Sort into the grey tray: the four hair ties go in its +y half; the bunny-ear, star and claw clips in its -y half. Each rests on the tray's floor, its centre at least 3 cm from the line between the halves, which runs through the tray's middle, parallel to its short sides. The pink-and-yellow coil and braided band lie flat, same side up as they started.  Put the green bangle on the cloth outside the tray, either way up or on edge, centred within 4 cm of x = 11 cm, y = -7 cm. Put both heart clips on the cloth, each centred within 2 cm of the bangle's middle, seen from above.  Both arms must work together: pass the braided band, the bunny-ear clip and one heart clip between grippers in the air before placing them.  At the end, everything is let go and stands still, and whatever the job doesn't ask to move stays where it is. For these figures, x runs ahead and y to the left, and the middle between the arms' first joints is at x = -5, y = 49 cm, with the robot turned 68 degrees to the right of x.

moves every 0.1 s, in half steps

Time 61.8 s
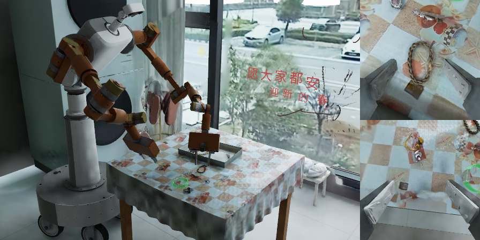C520 R467701651530585544582501443060e433601544 L529719671490584447402500520056e510651789

L500518500
L498514501
L498510501
L500508500
L500508500
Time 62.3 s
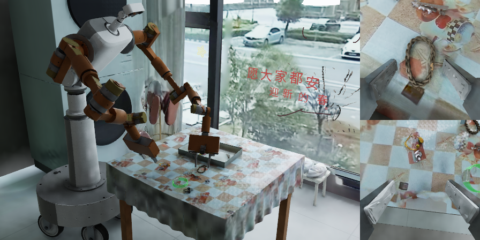C520 R467701651530585544582501443060e433601544 L529722671489584447402500520056e509652789

L500506500
L500504500
L499502498500500500495
L500500500500500500495
L500500500500500500495
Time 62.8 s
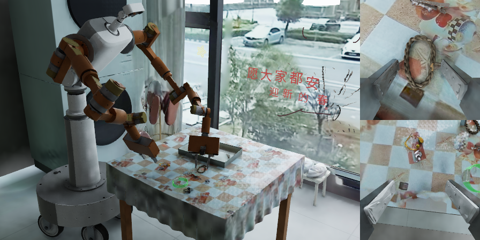C520 R467701651530585544582501443060e433601544 L529723671489584447402500520049e508652788

L500500500500500500495
L500500500500500500495
L500500500500500500495
L500500500500500500495
L500500500500500500495
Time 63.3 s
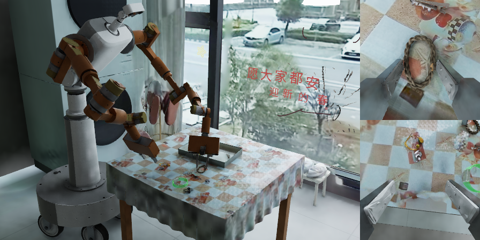C520 R467701651530585544582501443060e433601544 L529723671489584447402500520039e508652788

L500500500500500500495
L500500500500500500495
L500500500500500500495
L500500500500500500495
L500500500500500500495
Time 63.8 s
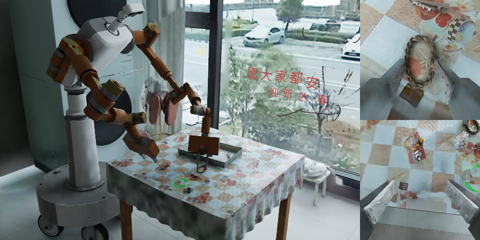C520 R467701651530585544582501443060e433601544 L529723671489584447402500520034e508652788

L500500500500500500507
hold
L500490500
L500480500
L499476498
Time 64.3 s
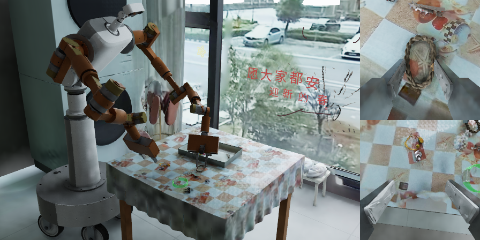C520 R467701651530585544582501443060e433601544 L528721671489584447402500520034e509651789

L500476500
L502476499500504500500
L502476499500508500500
L500474500500518500500
L500474500500530500500
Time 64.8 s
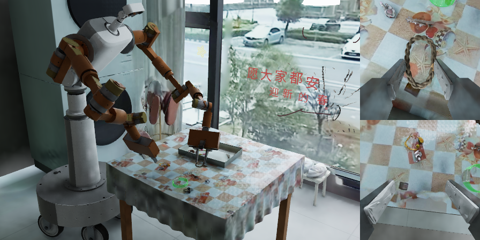C520 R467701651530585544582501443060e433601544 L528714671483584449405500532034e512648787

L502472499500532500500
L503472501500532500500
L499472498500532500500
L501474497500530500500
L499484498501516502500
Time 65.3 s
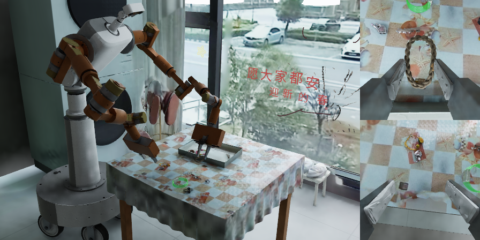C520 R467701651530585544582501443060e433601544 L528708671469585456418500558034e516640780

L501494497
hold
hold
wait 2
R511504500e503504503
R541510502497500497500e513514512
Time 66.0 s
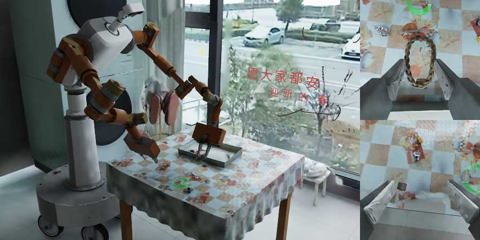C520 R469702651530585544582500443060e434602546 L529707671469584456418500558034e517639779

R578516504492500496500e523526524
R605518510492502496500e531536534
R624516515494502496500e536542540
R631510524495502498500e538546548
R627504529e538548552
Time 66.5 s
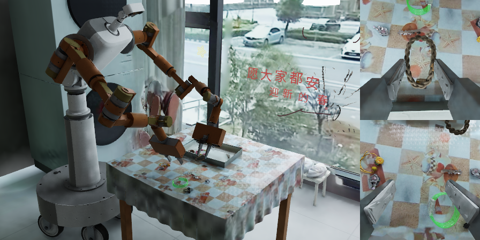C520 R501705655534586538582493443060e442611555 L529707671469584456418500558034e517639779

R614500534503502503500e533546552
R599496533508502506500e528542549
R579494531510502505500e522534543
R555494525508502504500e516526534
R531496515505500502500e510516522
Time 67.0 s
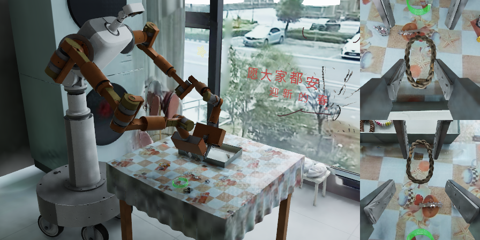C520 R523704662531585543581499442060e449621567 L529707671469584456418500558034e517639779

R509500507e503506509
hold
hold
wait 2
R503504501
R504508505
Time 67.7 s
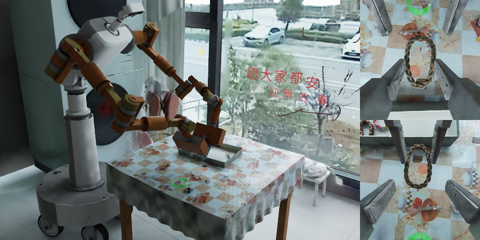C520 R524704663531584544581500442060e449621568 L529707671469584456418500558034e517639779

R503508508
R502508506
R501506504
R501504504
R501504504
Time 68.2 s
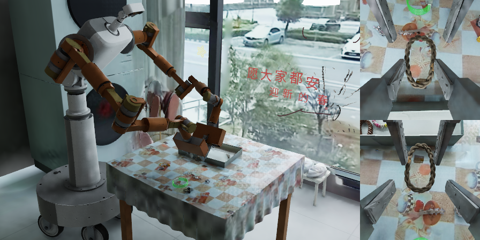C520 R524706664531585544581501442060e450623569 L529707671469584456418500558034e517639779

R501506504
R503504503
R503504503
R501504504
R501502504
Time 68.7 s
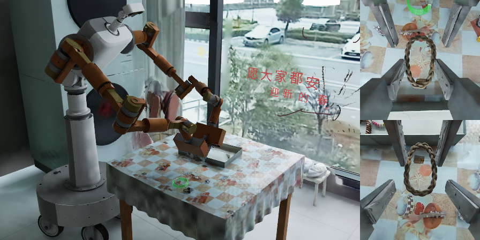C520 R524707665531585544581501442060e450623570 L529707671469584456418500558034e517639779

R501502502
R501504504
R503504503
R503502503
R501504502
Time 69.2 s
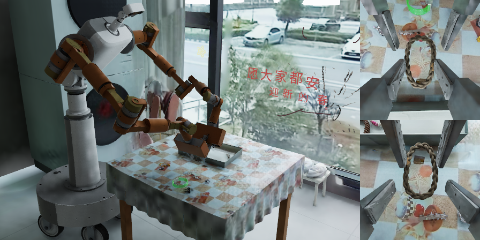C520 R525708666531585544581501442060e450624571 L529707671469584456418500558034e517639779

R501504502
R501502504
R503502503
hold
hold
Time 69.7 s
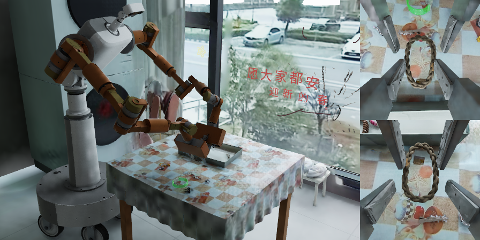C520 R525709666531585543581500442060e451624572 L529707671469584456418500558034e517639779

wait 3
R500500500500500500495
R500500500500500500495
R500500500500500500495
R500500500500500500495 L500500500500500500495
R500500500500500500495 L500500500500500500495
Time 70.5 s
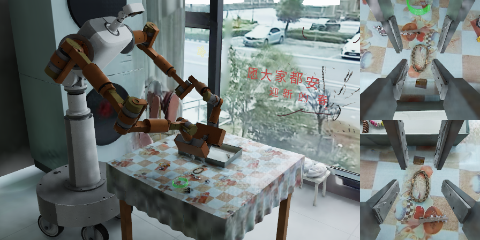C520 R525709666531585544581500442049e451625572 L529707671469584456418500558027e517639779

R500500500500500500495 L498500501500500500495
R500500500500500500495 L498500501500500500495
R500500500500500500495 L502500499500500500495
R500500500500500500495 L500500500500500500495
R500500500500500500495 L500500500499500498495
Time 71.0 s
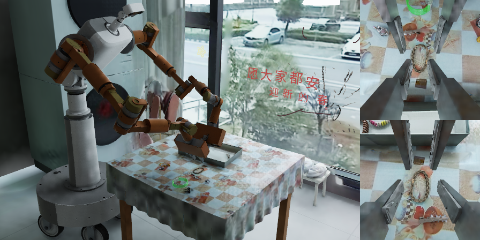C520 R525709666531585544581500442039e451625572 L528707671469584456418500558017e516639779

R500500500500500500495 L500500500500500500495
R500500500500500500495 L500500500500500500495
R500500500500500500495 L500500500500500500495
R500500500500500500495 L500500500500500500495
R500500500500500500495 L500500500500500500495
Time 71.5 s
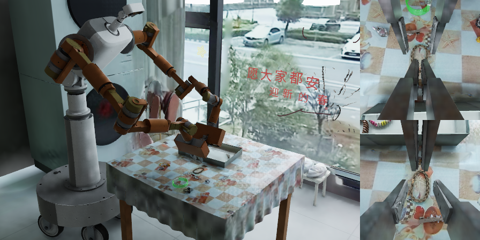C520 R525709666531585544581500442029e451625572 L528707671469584456419500558002e516639779

R500500500500500500495
R500500500500500500495
R500500500500500500495
R500500500500500500495
R500500500500500500495
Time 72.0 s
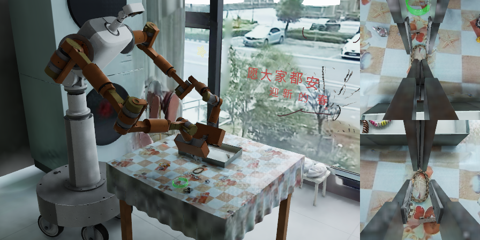C520 R525709666531585544581500442017e451625572 L528707671469584456419500558000e516639779

R500500500500500500495
R500500500500500500495
R500500500500500500495
R500500500500500500495
R500500500500500500495
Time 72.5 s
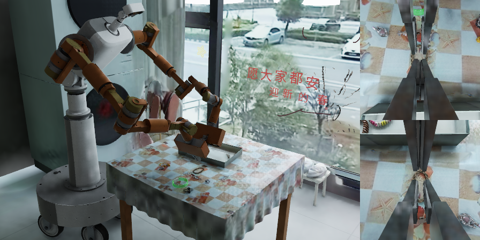C520 R525709666531585544581500442002e451625572 L528707671469584456419500558000e516639779

hold
hold
hold
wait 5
R499506498500502500540 L503496501500502500540
R497512497500502500540 L503494503500502500540
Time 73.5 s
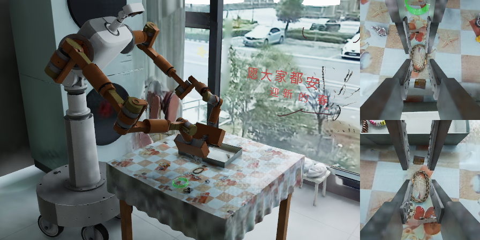C520 R525710666531585543581500442030e450625572 L528707671468584457419499558029e516639779

R497512497500502500537 L504496505500500500538
R497510499500500500516 L504496505500500500516
R497508499 L503496503
R497508499500502500500 L503496503
R497508499 L503498503
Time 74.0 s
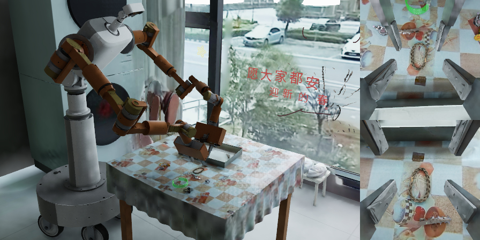C520 R525712666532585543580500441057e450626572 L529706672468585457419500559056e517639780

R499508498 L501498504
R499506498 L501496502
hold
R500502500 L503498501
R499504498 L503498501500502500500
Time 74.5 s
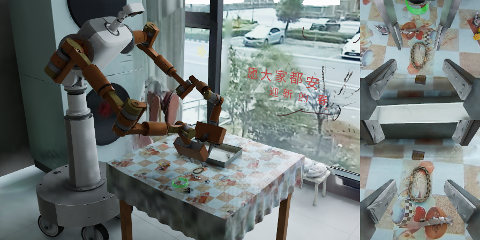C520 R525713665532584543580500440057e449627572 L529706673468584457419500559056e518639781

R497506499 L501498502
R499506498 L501498502
R500504500 L501498502
R500504500500502500500 L503498501
R497504499
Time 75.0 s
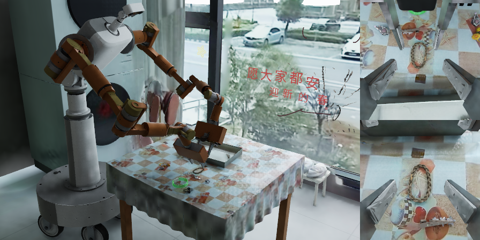C520 R524715665532585543580500440057e449627572 L529705673468584457420499559056e518639781

R497504499 L501498502
R499504498
R499504498 L501498502
R500506500 L501498504
hold
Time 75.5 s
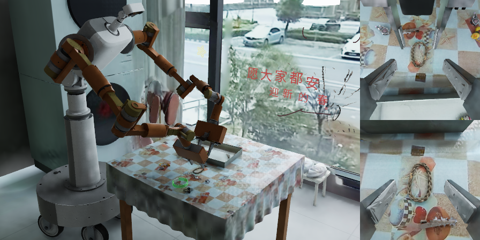C520 R524716665532585543580500440057e449628573 L530705674468584457420500560056e518639781

hold
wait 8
R501506502498506501500
R501510504499512503500
R502512506500512500500
R501514504500512500500
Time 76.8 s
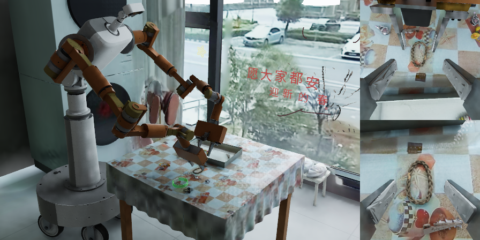C520 R524718665535585539574500433057e449629574 L530704674468584457420500560056e518639782

R499516503
R500516500
R500514500
R500512500
R500508500
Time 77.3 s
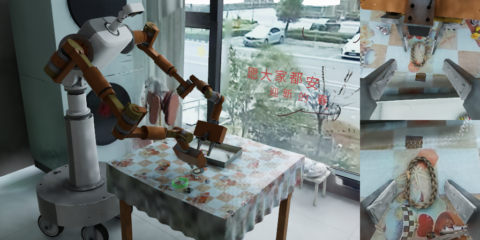C520 R524722666535585539573500432057e448631576 L530704674468584457420500560056e518639782

R500506500
R501506502
R500506500
R500502500500500500495
R498500501500500500495
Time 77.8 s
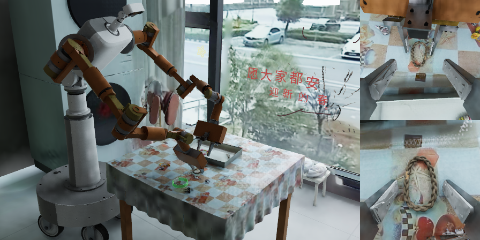C520 R525723666535585539573501432053e448632576 L530704674468584457420500560056e518639782

R498500501500500500495
R500500500500500500495
R500500500500500500495
R500500500500500500495
R500502500500500500495
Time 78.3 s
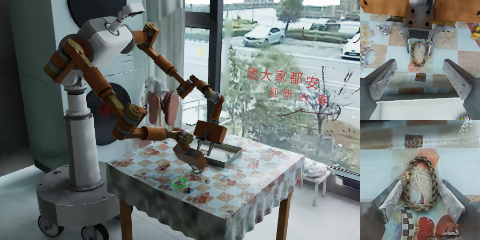C520 R525723666535585539573501432042e448632576 L530704674468584457420500560056e518639782

R500500500500500500495
R500500500500500500495
R500500500500500500495
R500500500500500500495
R500500500500500500508
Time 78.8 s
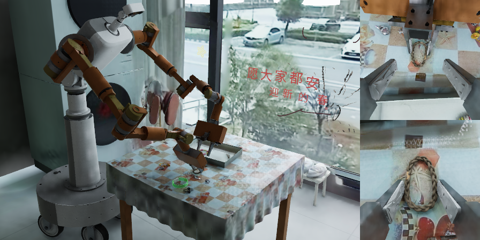C520 R525723666536585539573501432038e448632576 L530704674468584457420500560056e518639782

hold
R500490500
R499482498
R500476500
R502474499
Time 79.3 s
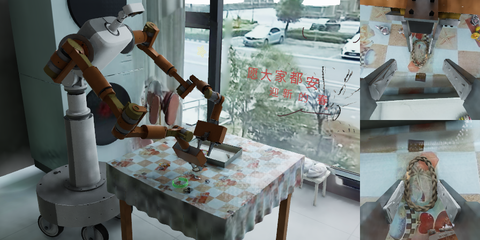C520 R524719666535585539574501433038e449630575 L530704674468584457420500560056e518639782

R500474500
R500476500
R502474499500494500500
R502474499500492500500
R502474499500494500500
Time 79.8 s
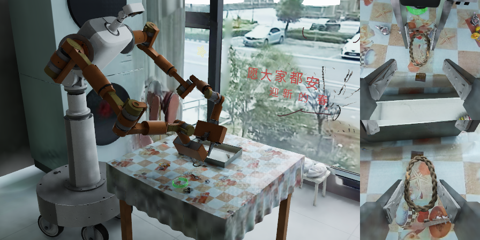C520 R524712666534585541576501435038e450627573 L530704674468584457420500560056e518639782

R500474500500492500500
R500474500500492500500
R502476499500494500500
R502486499
R500496500
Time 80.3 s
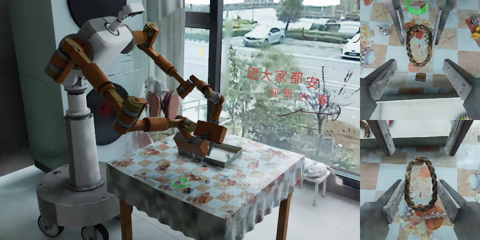C520 R525707666532585542579500439038e451624571 L530704674468584457420500560056e518639781

hold
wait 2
L499506496
L496510495
L497510497
L497508497
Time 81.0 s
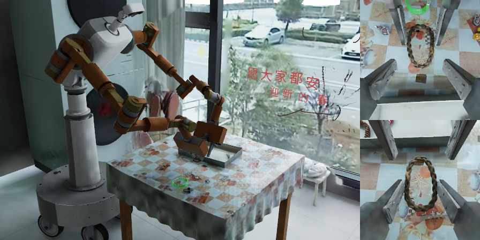C520 R524707666532585542580500439038e451624571 L530705673468584457419500559056e518639781

L497506497
L497506497
L497506497
L497506497
L497506497
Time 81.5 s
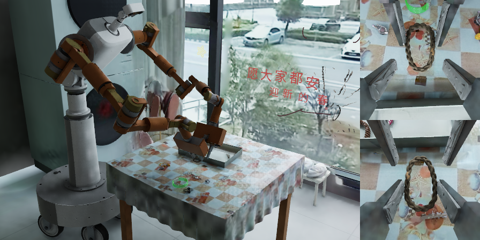C520 R524707666532585542580500439038e451624571 L529707672468584457419499559056e517639780

L497504497
L497504499
L499504498
L499504498
hold
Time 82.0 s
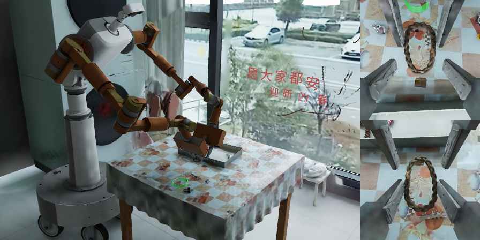C520 R524707666532585542580500439038e451624571 L529708672468584457419499559056e516639779

L499502498
L497502497
L497502497
L497504497
L499504496
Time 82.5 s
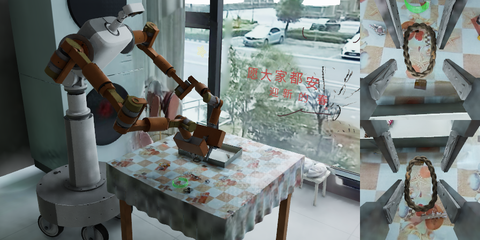C520 R524707666532585542580500439038e451624571 L528709671468584457419499559056e516639779

L499504496
L497502497
hold
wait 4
L500500500500502500495
L500500500500502500495
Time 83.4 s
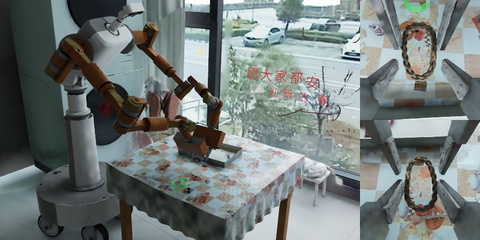C520 R524707666532585542580500439038e451624571 L528710671468584457420500560052e515639778

L500500500500500500495
L500500500500500500495
L500500500500500500495
L500500500500500500495
L500500500500500500495
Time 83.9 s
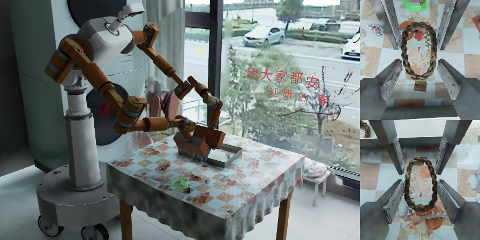C520 R524707666532585542580500439038e451624571 L528710671468584457420499560041e515639778

L500500500500500500495
L500500500500500500495
L503500501500500500495
L501500502500500500495
L500500500500500500495
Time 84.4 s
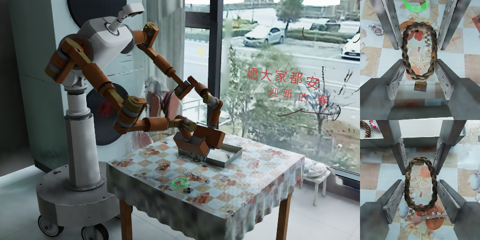C520 R524707666532585542580501439038e451624571 L528710671468584457420500560034e515639778

L500502500500500500495
L500500500500500500495
L500500500500500500495
L500500500500500500508
hold
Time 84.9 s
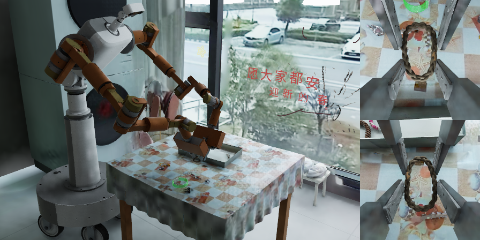C520 R524707666532585542579501439038e451624571 L527710671468584457420500560033e515639778

hold
hold
R500500500500500500516
R500500500500500500516
hold
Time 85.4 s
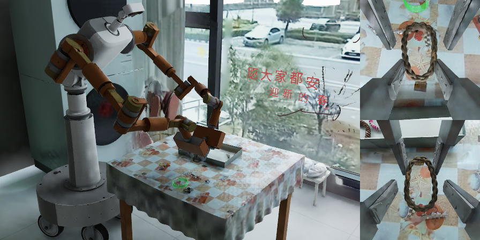C520 R524707666532585542579501439054e451623571 L527710671468584457420499560033e515639778

hold
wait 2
R495492493
R492484488
R490484484
R488482483
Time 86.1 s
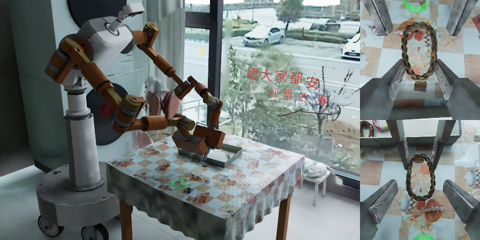C520 R522704664532585542580500440054e449622568 L527710671468584457420499560033e515639778

R488482483500500500495
R490482484500500500495
R495490491500500500495
R499496498500500500495
R500500500500500500495
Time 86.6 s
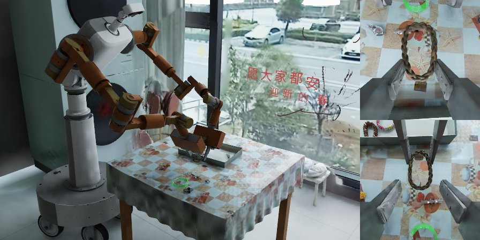C520 R521701661532585542580500440044e448620565 L527710671468584457420499560033e515639778

R500500500500500500495
R500500500500500500495
R500500500500500500495
R500500500500500500495
hold
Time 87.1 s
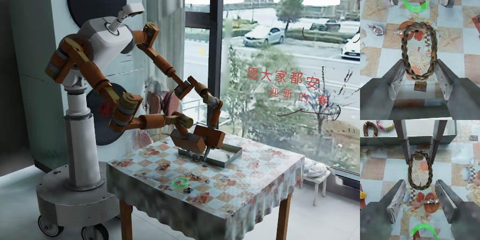C520 R521701661532585542580500440034e448620565 L527710671468584457420499560033e515640778

hold
hold
L495502510500504500500e498508507
L482502540501512502500e495526527
L473500580500522506500e489548553
L480500617498528507500e480562575
